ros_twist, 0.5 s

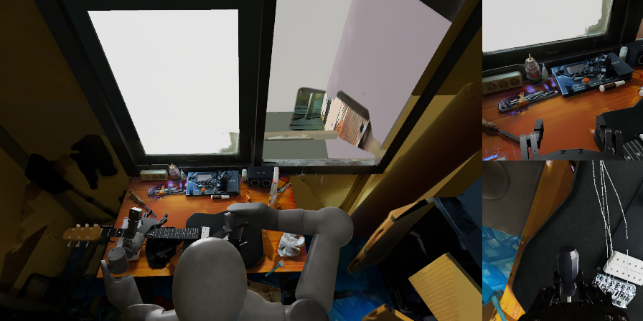R 351 -22 91, -3 8 -100, 91 42 1, 20. L 463 315 210, 92 -29 -28, -30 -95 1, 70. Camera -115 -46 1165, 69 -2 -73, -3 -100 0

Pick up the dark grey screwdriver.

right_twist: {linear: {x: 0.001, y: 0.000, z: -0.046}, angular: {x: 0.00, y: 0.01, z: 0.00}}
right_gripper: {position: 0.033}
left_twist: {linear: {x: 0.000, y: 0.000, z: 0.000}, angular: {x: 0.00, y: 0.00, z: 0.00}}
left_gripper: {position: 0.070}
